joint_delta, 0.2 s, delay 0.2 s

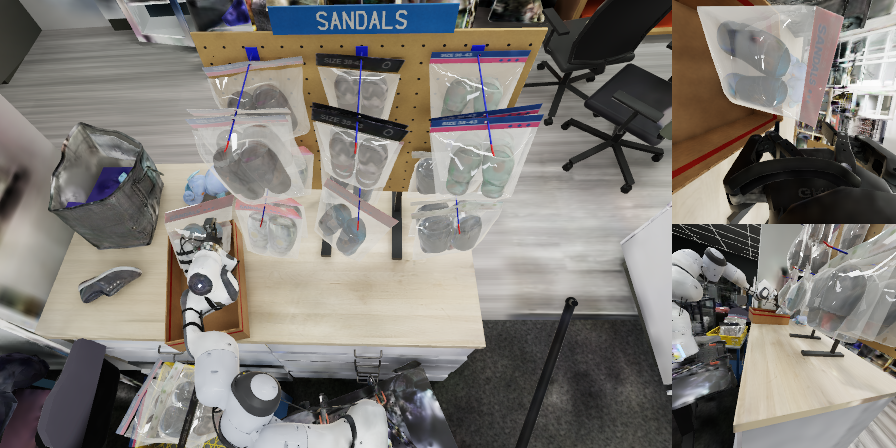R joints -114 -58 119 -88 40 170 107, 836 237 223, 83 -13 -54, 52 -13 84, 75. Camera 10 -1 1447, 48 -12 -87, -35 -94 -6

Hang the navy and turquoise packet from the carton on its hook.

R405441534611518552501501
